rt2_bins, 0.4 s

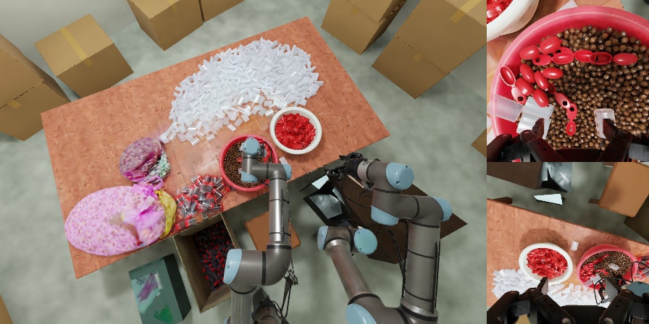R 372 -369 424, 48 -3 -88, 2 100 -2, 87. L 702 -178 125, 14 -5 -99, -72 68 -13, 87. Camera 419 96 1349, 22 -19 -96, -66 -75 0

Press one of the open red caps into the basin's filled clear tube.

0 128 128 128 128 128 128 121 130 128 117 127 127 125 169
